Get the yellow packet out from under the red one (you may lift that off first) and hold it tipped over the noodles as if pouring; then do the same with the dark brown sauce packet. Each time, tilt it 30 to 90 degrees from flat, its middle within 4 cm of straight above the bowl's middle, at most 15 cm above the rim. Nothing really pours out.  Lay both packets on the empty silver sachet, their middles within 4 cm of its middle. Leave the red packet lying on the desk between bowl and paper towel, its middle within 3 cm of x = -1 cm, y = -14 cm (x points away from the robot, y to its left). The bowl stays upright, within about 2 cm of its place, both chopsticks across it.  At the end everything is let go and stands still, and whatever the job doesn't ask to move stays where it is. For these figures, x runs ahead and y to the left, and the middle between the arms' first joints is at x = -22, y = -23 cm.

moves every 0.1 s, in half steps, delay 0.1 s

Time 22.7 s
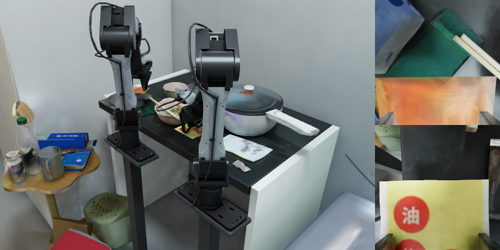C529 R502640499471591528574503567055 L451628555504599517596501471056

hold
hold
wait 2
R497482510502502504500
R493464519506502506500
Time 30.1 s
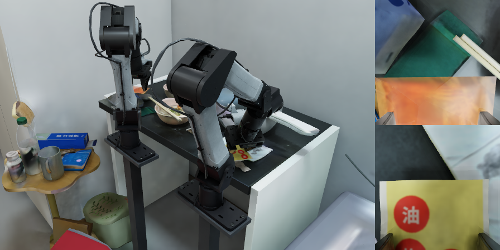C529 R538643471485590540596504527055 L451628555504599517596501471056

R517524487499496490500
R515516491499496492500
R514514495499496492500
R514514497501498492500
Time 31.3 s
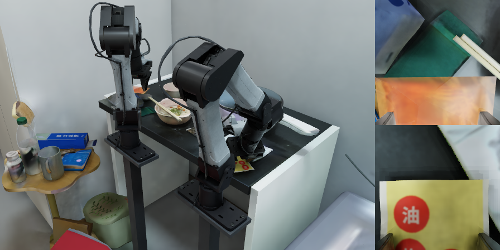C529 R539651469486591539596503528055 L451628555504599517596501471056

R510498499502498494500
R508498499500498494500
R506498500
R506498500502498496530
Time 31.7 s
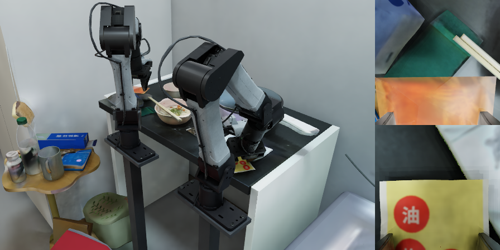C529 R540651469487591539596502529055 L451628555504599517596501471056

R504498502502500498530
R502498502502500498517
hold
hold
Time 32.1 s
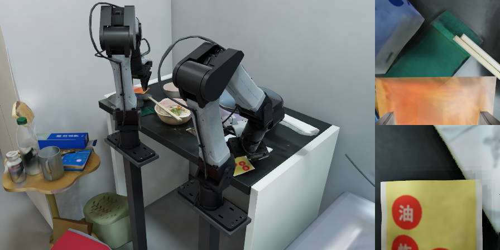C529 R541651469488591539596500529084 L451628555504599517596501471056

hold
hold
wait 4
R504486506506500496500
R511470511511500489500
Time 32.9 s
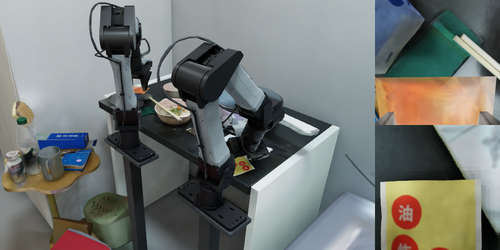C529 R541651469488591540596499529084 L451628555504599517596501471056

R505456508506500494500
R496450502498502502500
R482450523494508506495
R476444556498514502495
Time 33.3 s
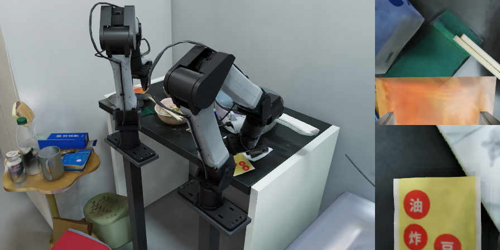C529 R539646468489591540596499529084 L451628555504599517596501471056

R476454552498518504490
R474468554498526504490
R469478563498530502490
R464480575500532500490
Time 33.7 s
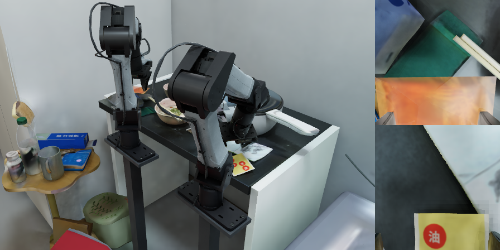C529 R533642476490591539596500527070 L451628555504599517596501471056

R464482579500536502490
R466484579498540502490
R466484581498540502490
R464482583500540500490
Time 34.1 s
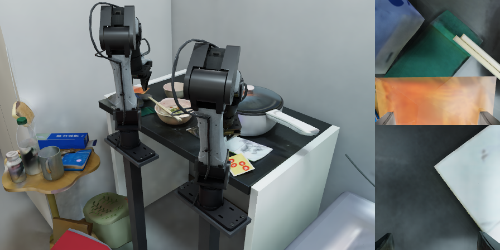C529 R524641487493592539598500517055 L451628555504599517596501471056

R464482583502540500490
R466482581504538498490
R483484561504532498490
R484484557504528498490
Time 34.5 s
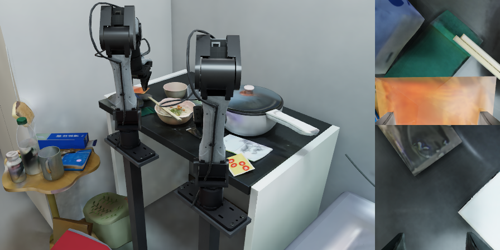C529 R516641497498592539600500504039 L451628555504599517596501471056

R484484555504524498490
R480484558504520500490
R484486551504518500490
R485486545504516498490
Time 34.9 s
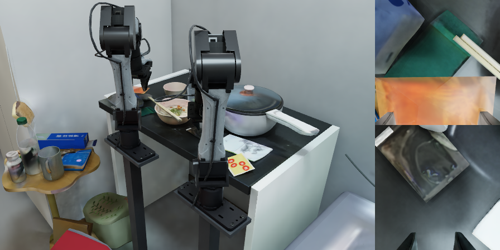C529 R513640504502592539600500495024 L451628555504599517596501471056

R491488535504512498490
R494488531504510498491
R494488531504510498493
R490488533504510498495
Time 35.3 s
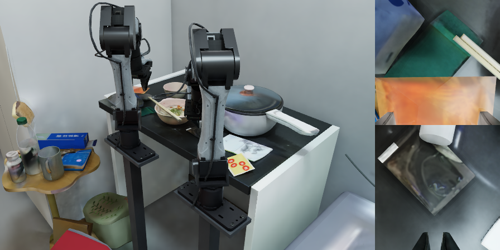C529 R511640506504592539600500491008 L451628555504599517596501471056

R490488533504508498495
R490488533504508498500
R492488531502508498500
R496488524502506498500
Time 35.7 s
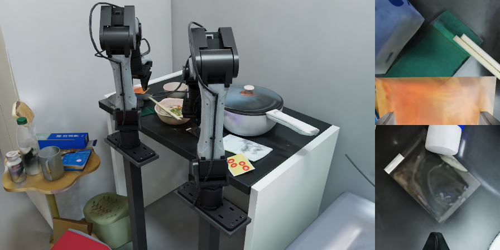C529 R509640509505592539599500488000 L451628555504599517596501471056

R497490518
R499492514502504498505
R499492514
R499492514
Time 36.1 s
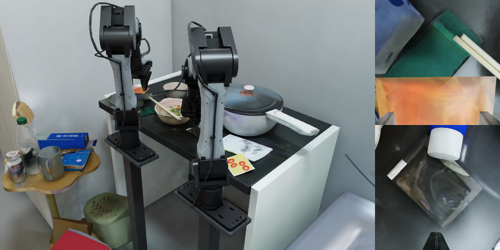C529 R509639510506592540599500487000 L451628555504599517596501471056

R499492512
R501496508
hold
hold
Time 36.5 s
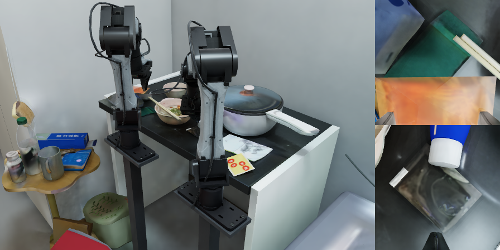C529 R509638512507591540599499486000 L451628555504599517596501471056

hold
hold
R501512510
R503526520
R508542529
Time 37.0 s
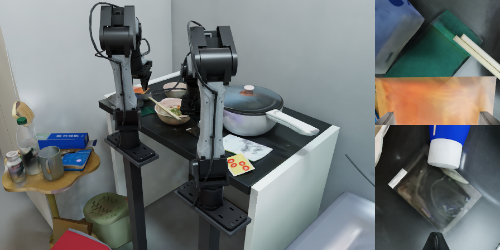C529 R509640512507592540599499486000 L451628555504599517596501471056

R511548539
R508546531
R510540523
R509530511
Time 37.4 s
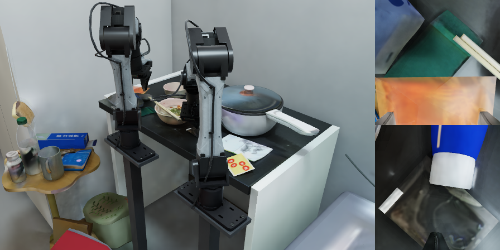C529 R509648517507592539599499485000 L451628555504599517596501471056

R506526506
R506526500
R506530494
R507526489
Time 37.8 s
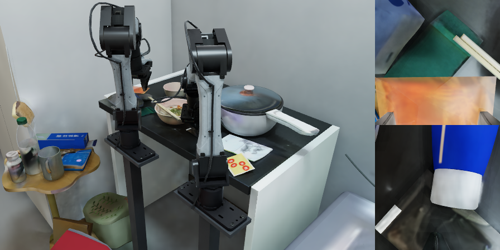C529 R509650520507591541599499485000 L451628555504599517596501471056

R507524483494496500500
R504520472496496500500
R499520462
R496518452
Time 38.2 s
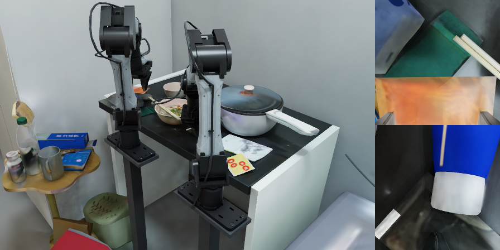C529 R509652520507591542599499485000 L451628555504599517596501471056

R496514444494498500500
R493514440494498500500
R490514441494498500500
R490514441
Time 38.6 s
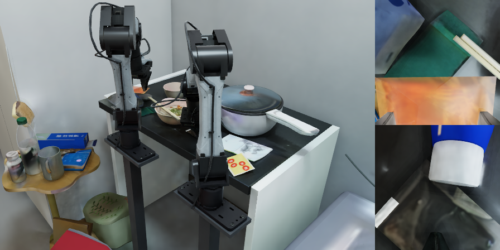C529 R509652516507590542599499485000 L451628555504599517596501471056

R490514441
R492512442
R492512442
R497510458
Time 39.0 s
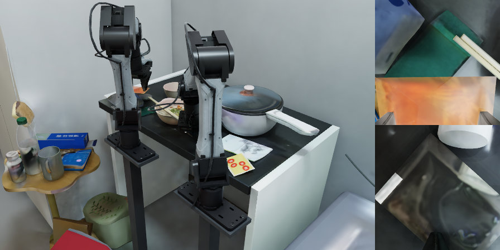C529 R506652509507591541599499486000 L451628555504599517596501471056

R500504472
R503486486506502500500
R501472492510500501500
R503460488504498500529
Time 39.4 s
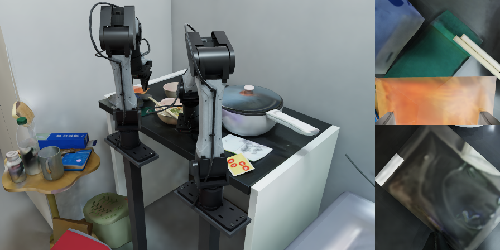C529 R506652507507591541599499486000 L451628555504599517596501471056

R506458479496494498529
R507462485496482498527
R506458504506472502512
R504462506506458504517
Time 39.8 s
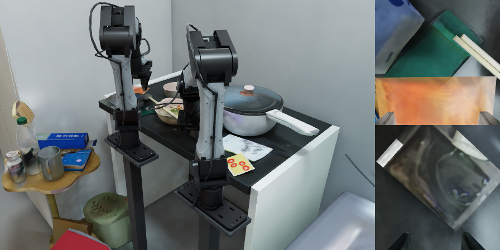C529 R507648504507592538599497489038 L451628555504599517596501471056

R506470500504450504512
R502472498504442504517
R498470498506440504512
R496468500506438506517
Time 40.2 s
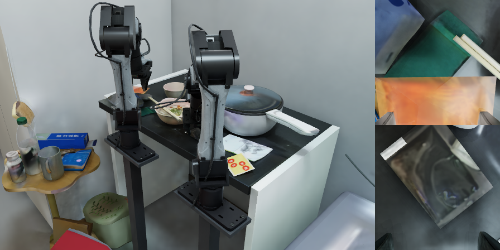C529 R509645504500593537600497508060 L451628555504599517596501471056

R496466502508436505512
R496466502508436505517
R496466500508436505511
R496468500511440507514
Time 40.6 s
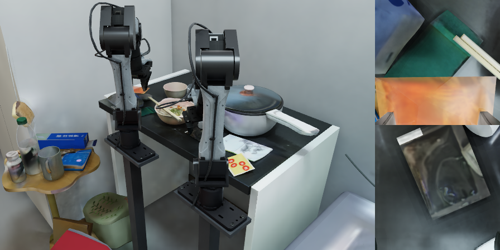C529 R511643503489593534594499533083 L451628555504599517596501471056

R496472502511444507509
R492478501509452507509
R490482501508460505505
R490490501506472506500
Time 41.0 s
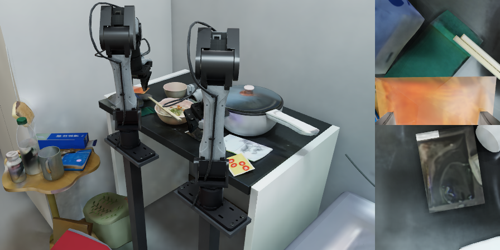C529 R512639503481593532585499553097 L451628555504599517596501471056

R490494501504482506500
R492496501503488508500
R494496498503492508500
R494498498503492508500
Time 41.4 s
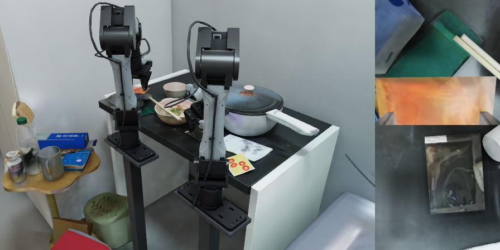C529 R512639503479592532580498559098 L451628555504599517596501471056

R494498498503494508500
R494498498500494506500
R494500498
hold
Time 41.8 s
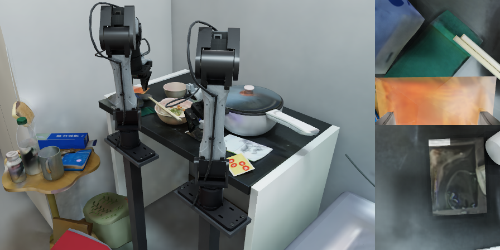C529 R511638503476592532579500562098 L451628555504599517596501471056

hold
hold
hold
hold
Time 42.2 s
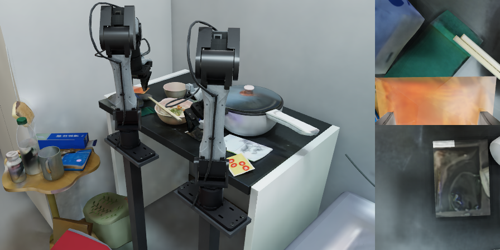C529 R511638503474591532578500562098 L451628555504599517596501471056

R499510512500508498495
R496520524500514498495
R493534543502522498490
R491542545500528498490
R494534531498526498490
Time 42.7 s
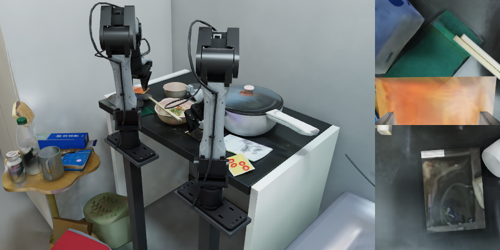C529 R510642508475591534581500558087 L451628555504599517596501471056

R498530522496524498491
R500526524498520496495
R498528522498518496500
R499518518500514496500
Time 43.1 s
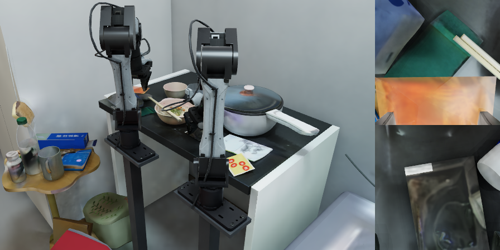C529 R509647512478591535586501551077 L451628555504599517596501471056

R501514514502510496500
R501514512502508496500
R501518510502506496500
R500514506500506496500
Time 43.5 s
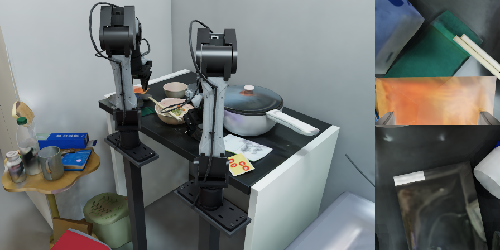C529 R509650514479591536588501548077 L451628555504599517596501471056

R500516504
R500518504
R500522504
R500516502
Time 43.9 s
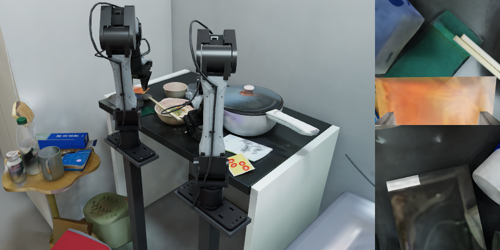C529 R509652515479591536588501548077 L451628555504599517596501471056

R500512498
R500508496
R500508496
R500508496
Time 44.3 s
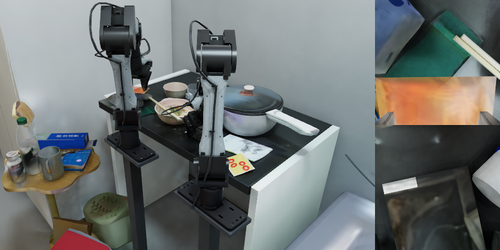C529 R509653515480591536588501547077 L451628555504599517596501471056

R500508494
R501510492
R501508492
R499508492
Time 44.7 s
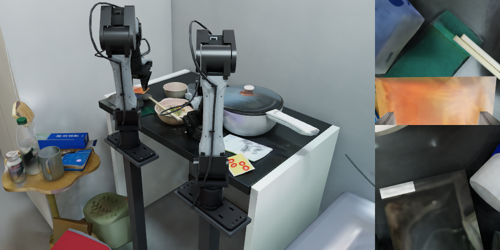C529 R509653516482591537589499546077 L451628555504599517596501471056

R500506494
R498504496
hold
hold
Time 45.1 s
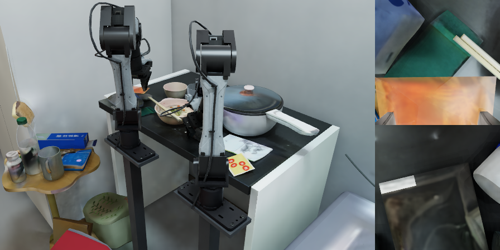C529 R509654515482592536589499546077 L451628555504599517596501471056

hold
R500500500500498500495
R500500500500498500495
R500500500500498500490
R500500500500498500490
R500500500500498500490
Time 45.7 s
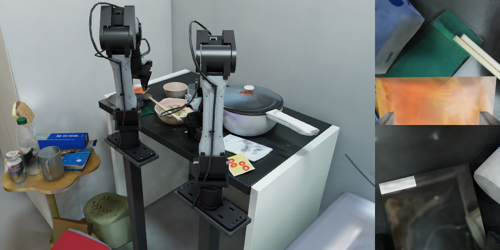C529 R509654515482592536589499546066 L451628555504599517596501471056

R500500500500500500490
R500500500500500500490
R500500500500500500490
R500500500500500500490
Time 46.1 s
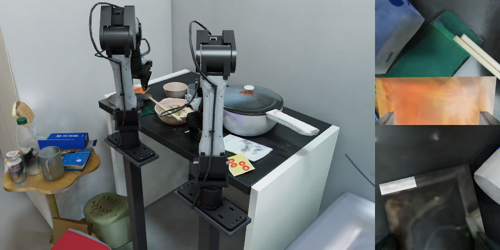C529 R509654515482591536589499546051 L451628555504599517596501471056

R500500498500500500490
R500500498500500500490
R500500500500500500490
R500500500500500500495
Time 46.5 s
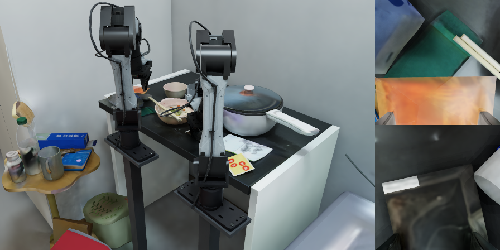C529 R509654515482591536589499546046 L451628555504599517596501471056

R500500500500500500495
R499496488500500500495
R498490476500500500505
R502474468
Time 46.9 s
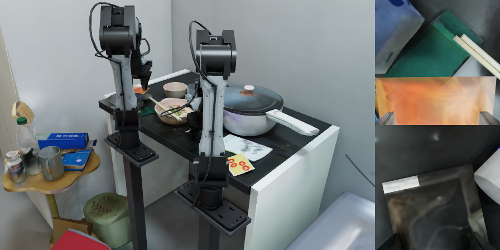C529 R509654515482591536589499546046 L451628555504598517596501471056

R505456465
R506422479
R508392497508500499500
R505390516512498501500
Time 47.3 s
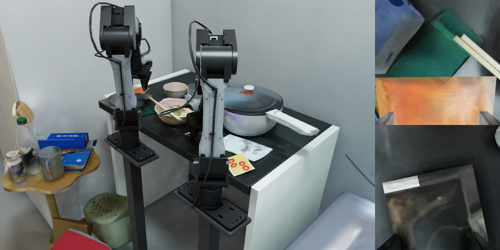C529 R509650506482594529589503546046 L451628555504598517596501471056

R505392538520498500500
R505422534518500501500
R504446524514500501500
R505458520512500501500
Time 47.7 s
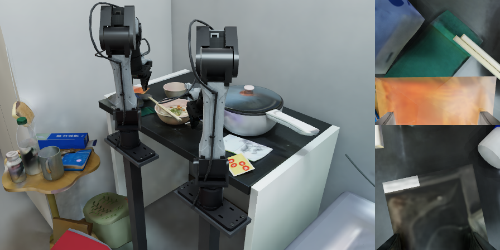C529 R509640507482593531588502547046 L451628555504598517596501471056

R505460520512500501500
R504458522512500501500
R504460522512500501500
R503466520512500501500
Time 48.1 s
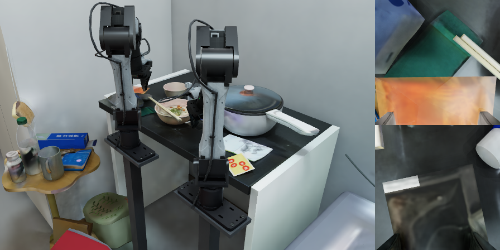C529 R509638508482593532589501547046 L451628555504598517596501471056

R501480510508500501500
R498490504
R498496502
hold
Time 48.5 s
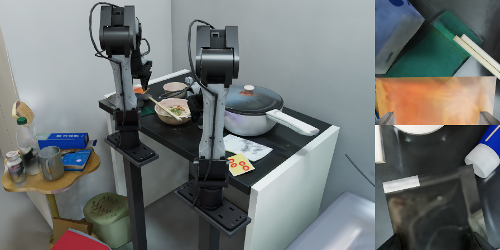C529 R510635509482592536589500546046 L451628555504598517596501471056

hold
hold
R493490515506500502500
R486484525512502505500
R471472544521502510500
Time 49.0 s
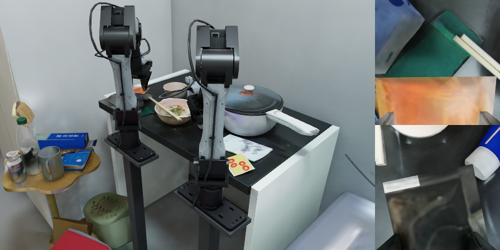C529 R509634510481591538588499547046 L451628555504598517596501471056

R460464555527504516500
R448462560532506520500
R442464561532506524500
R456486531517506519500
